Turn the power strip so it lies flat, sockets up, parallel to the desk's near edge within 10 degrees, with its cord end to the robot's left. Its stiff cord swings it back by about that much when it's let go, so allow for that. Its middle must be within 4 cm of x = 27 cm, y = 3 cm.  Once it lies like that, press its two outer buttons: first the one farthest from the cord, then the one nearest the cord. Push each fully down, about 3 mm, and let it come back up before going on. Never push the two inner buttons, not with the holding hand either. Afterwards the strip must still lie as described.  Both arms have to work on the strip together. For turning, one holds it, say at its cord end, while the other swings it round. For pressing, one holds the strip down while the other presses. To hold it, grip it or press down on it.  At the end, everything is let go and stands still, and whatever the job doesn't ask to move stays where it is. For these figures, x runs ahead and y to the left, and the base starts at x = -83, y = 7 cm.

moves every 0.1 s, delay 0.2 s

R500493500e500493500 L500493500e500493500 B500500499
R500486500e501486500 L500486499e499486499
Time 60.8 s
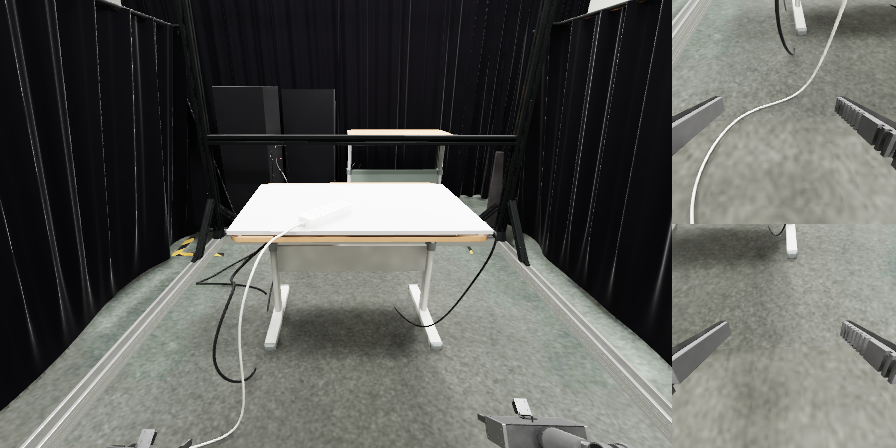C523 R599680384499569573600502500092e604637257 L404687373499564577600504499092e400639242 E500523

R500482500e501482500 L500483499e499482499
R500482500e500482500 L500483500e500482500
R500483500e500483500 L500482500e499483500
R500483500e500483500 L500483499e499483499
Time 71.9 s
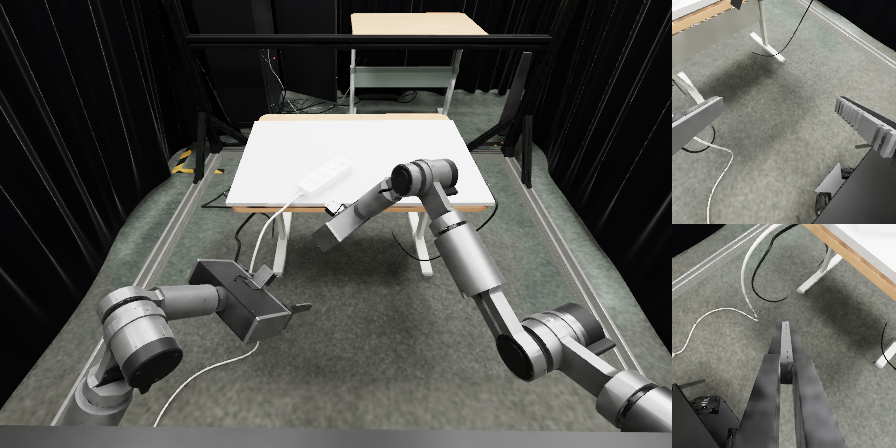C545 R493639380457582539568501573000e564601296 L479636340547571553574500433092e413633262 E500545

B518498501
B518498501
B518498501
B518497501
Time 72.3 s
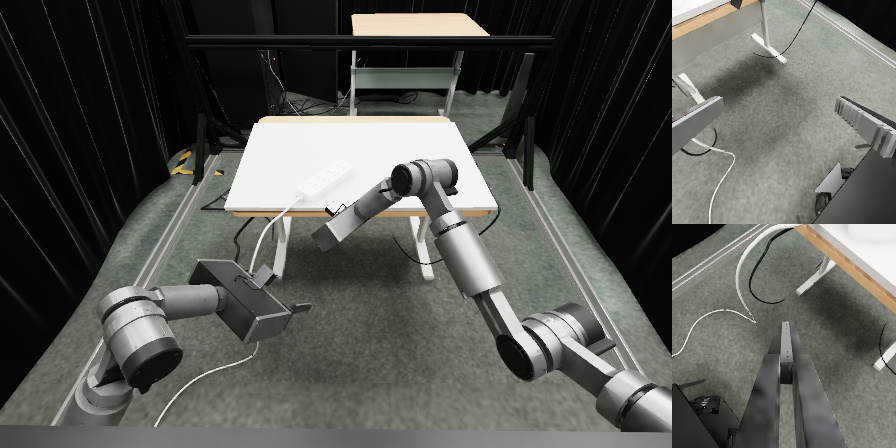C545 R493639380457582539568501573000e564601296 L479636340547571553574500433092e413633262 E500545

B518497501
B518497501
B518498501
B518498501
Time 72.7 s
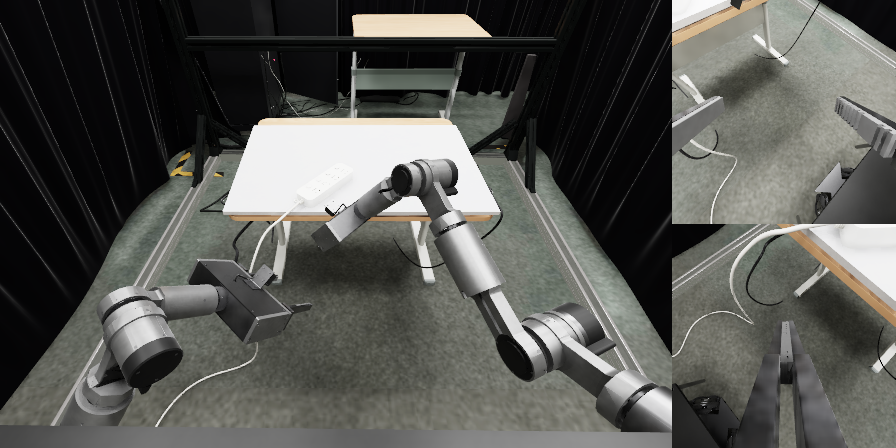C545 R493639380457582539568501573000e563601296 L479636340547571553574500433092e413633262 E500545

B518498501
B518498501
B518498500
B518498500
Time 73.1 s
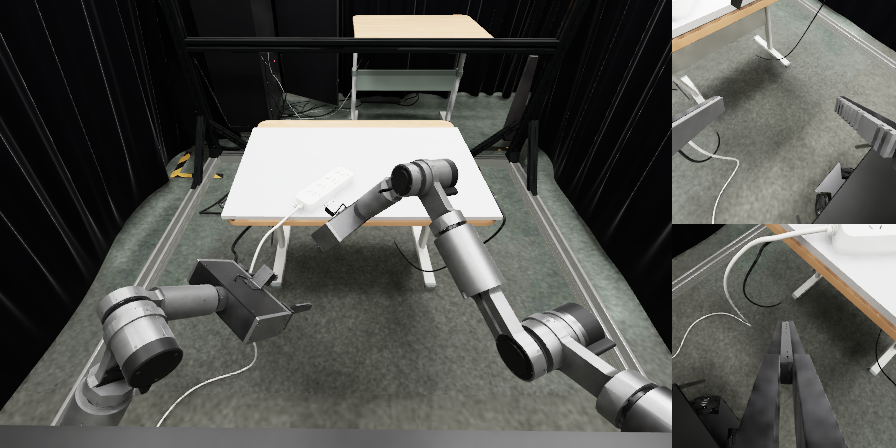C545 R493639380457582539568501573000e564601296 L479636340547571553574500433092e413633262 E500545

B518497501
B518497501
B518497501
B518498501
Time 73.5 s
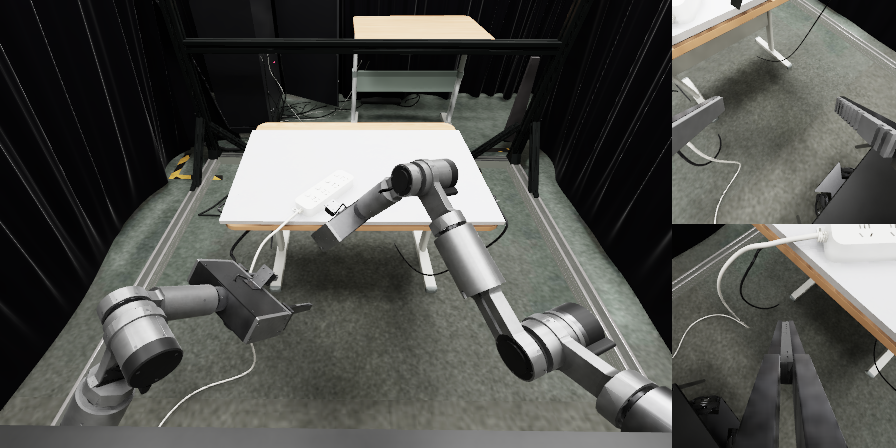C545 R493639380457582539568501573000e564601296 L479636340547571553574500433092e413633262 E500545

B518498501
B518498501
B518498501
B518498501
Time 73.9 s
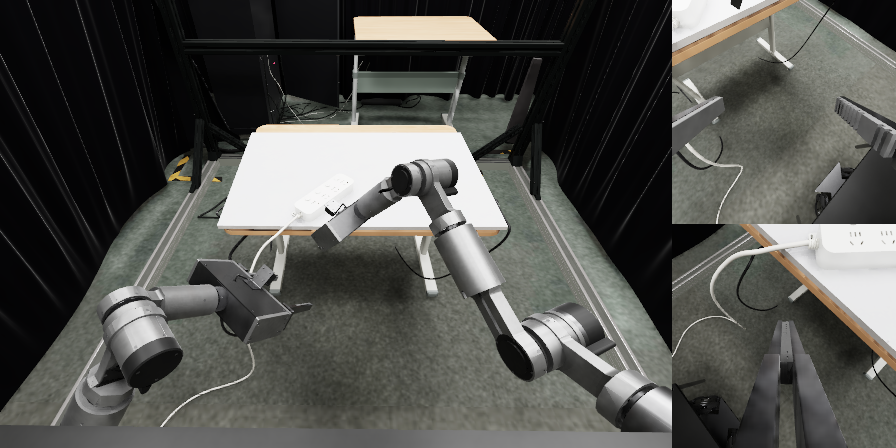C545 R493639380457582539568501573000e564601296 L479636340547571553574500433092e413633262 E500545

B518498501
B518497501
B518497501
B518497501
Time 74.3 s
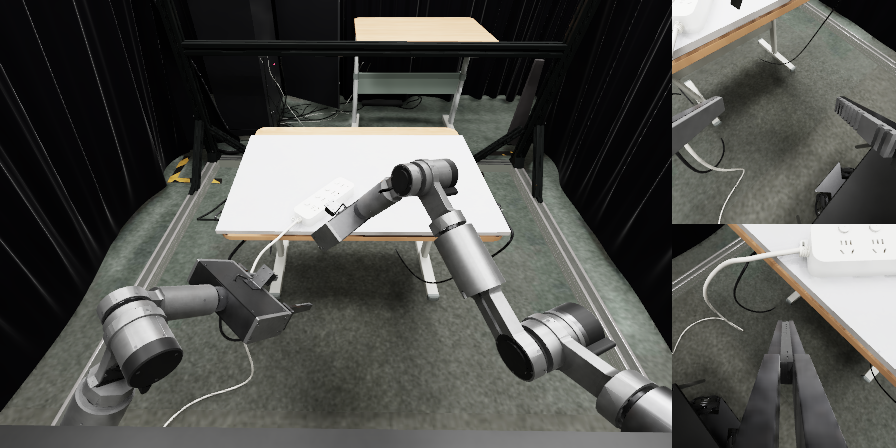C545 R493639380457582539568501573000e564601296 L479636340547571553574500433092e413633262 E500545

B518498501
B518498501
B518498501
B518498501
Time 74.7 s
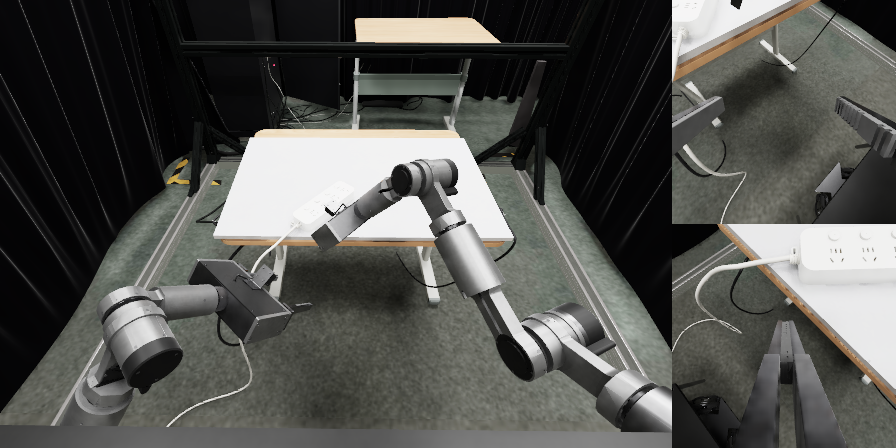C545 R493639380457582539568501573000e564601296 L479636340547571553574500433092e413633262 E500545

B518498500
B518498500
B518497501
B518497501
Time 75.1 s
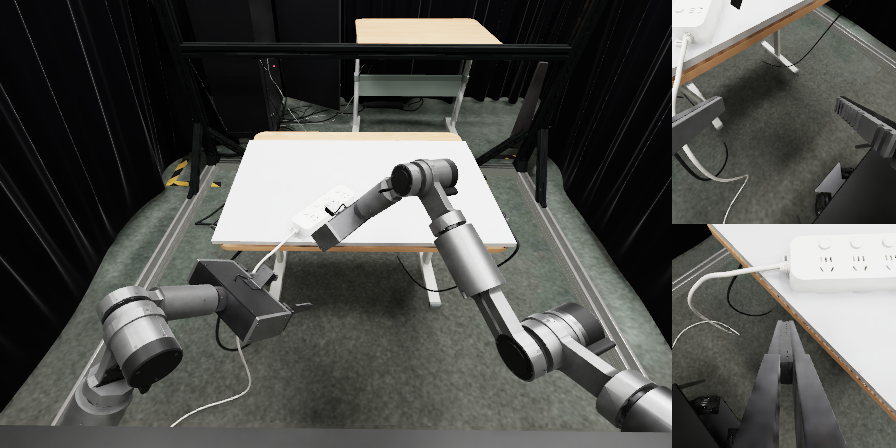C545 R493639380457582539568501573000e564601296 L479636340547571553574500433092e413633262 E500545

B518497501
B518498501
B518498501
B518498501
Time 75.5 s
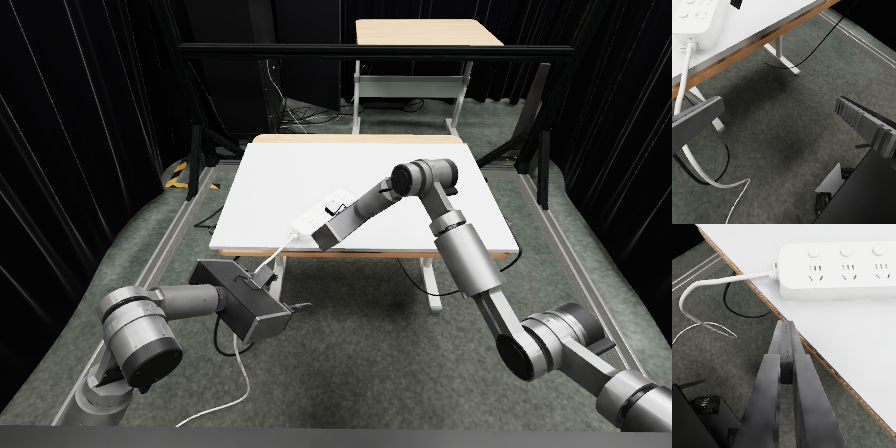C545 R493639380457582539568501573000e564601296 L479636340547571553574500433092e413633262 E500545

B518498501
B518498501
B518498501
B518497501
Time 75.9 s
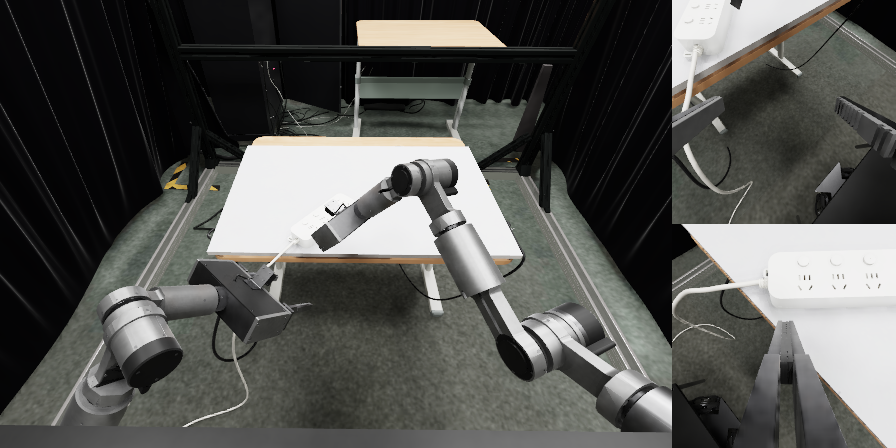C545 R493639380457582539568501573000e564601296 L479636340547571553574500433092e413633262 E500545

B518497501
B518497501
B518498501
B518498501
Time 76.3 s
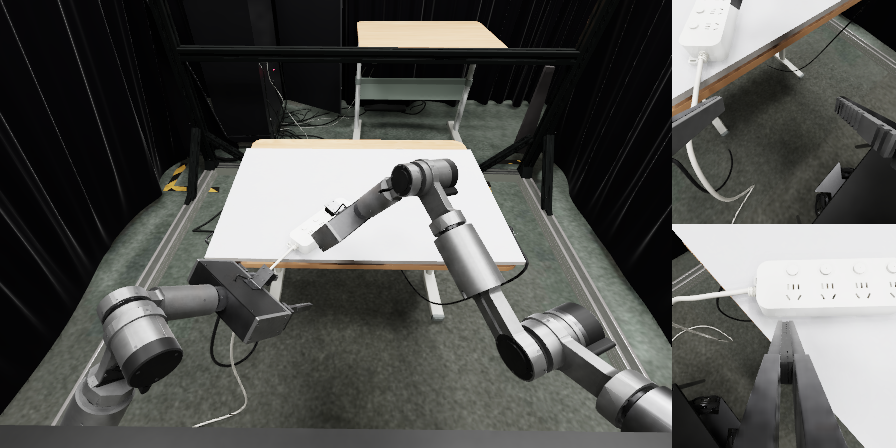C545 R493639380457582539568501573000e564601296 L479636340547571553574500433092e413633262 E500545

B518498501
B518498501
B518498501
B518498501
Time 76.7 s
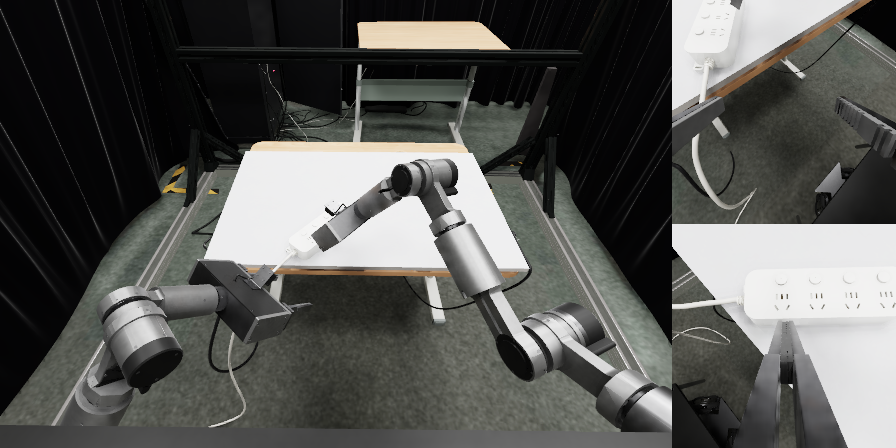C545 R493639380457582539568501573000e564601296 L479636340547571553574500433092e413633262 E500545

B518497501
B518497500
B518497501
B518498501
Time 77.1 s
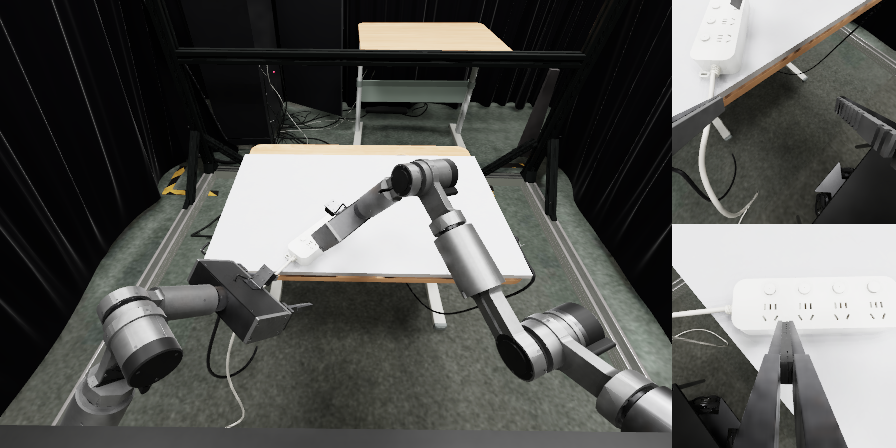C545 R493639380457582539568501573000e564601296 L479636340547571553574500433092e413633262 E500545

B518498501
B518498501
B518498501
B518498501
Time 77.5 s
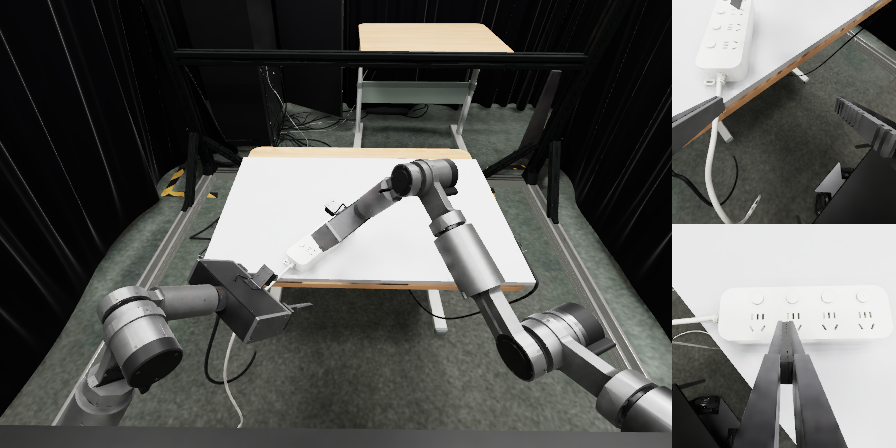C545 R493639380457582539568501573000e564601296 L479636340547571553574500433092e413633262 E500545

B518498500
B518497501
B518497501
B518497501
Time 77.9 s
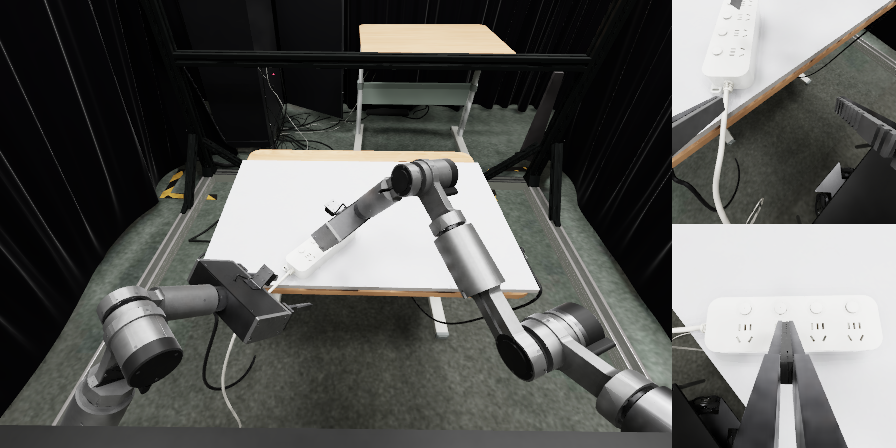C545 R493639380457582539568501573000e564601296 L479636340547571553574500433092e413633262 E500545

B518498501
B518498501
B518498501
B518498501
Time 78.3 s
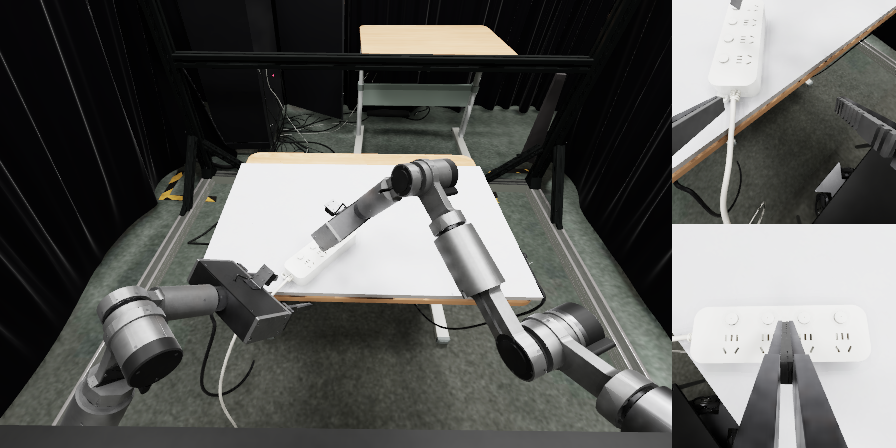C545 R493639380457582539568501573000e564601296 L479636340547571553574500433092e413633262 E500545

B518498501
B518498501
B518498500
B518497501
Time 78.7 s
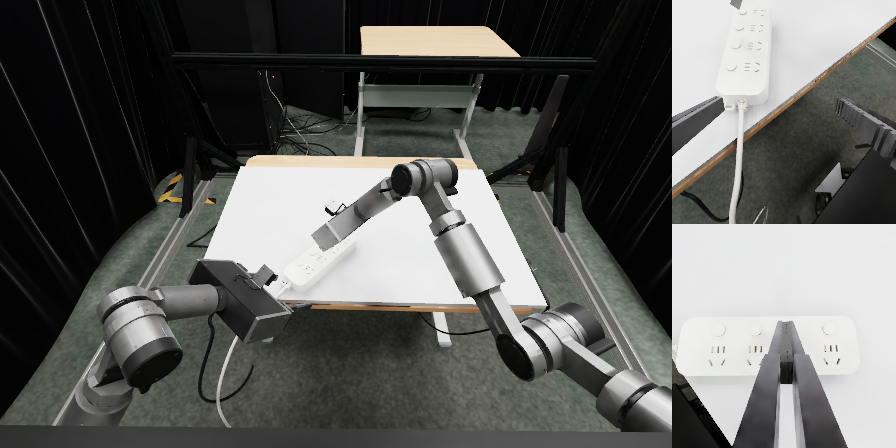C545 R493639380457582539568501573000e564601296 L479636340547571553574500433092e413633262 E500545

B518497501
B518497501
B518498501
B518498501
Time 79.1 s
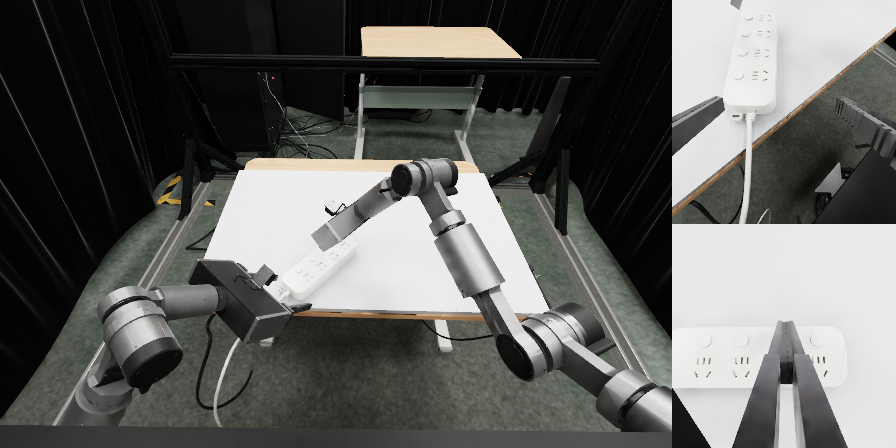C545 R493639380457582539568501573000e563601296 L479636340547571553574500433092e413633262 E500545

B518498501
B518498501
B518498501
B513498500
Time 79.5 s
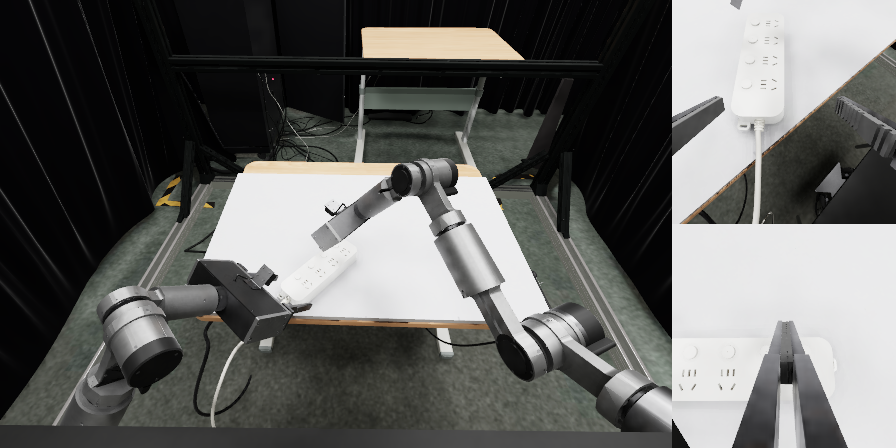C545 R493639380457582539568501573000e564601296 L479636340547571553574500433092e413633262 E500545

B508498500
hold
hold
hold
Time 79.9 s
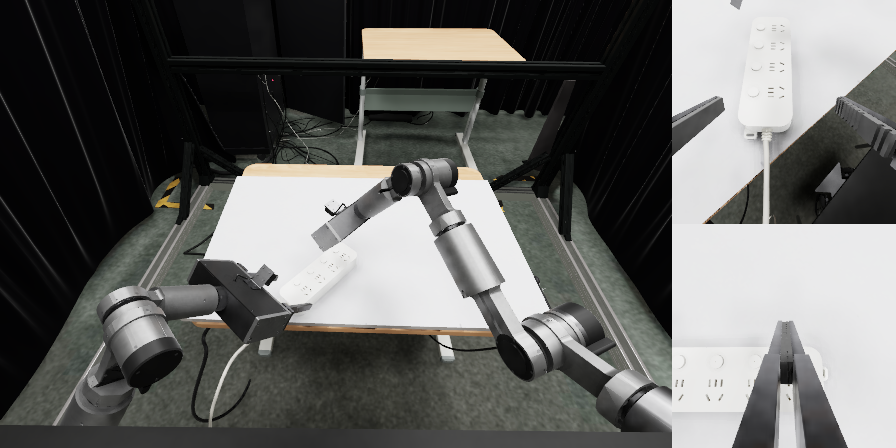C545 R493639380457582539568501573000e564600296 L479636340547571553574500433092e413633262 E500545

hold
R499502504 L501501506
R498504509 L502502513
R497513510 L504513519
R496523510 L505524524
R498525506 L503529514
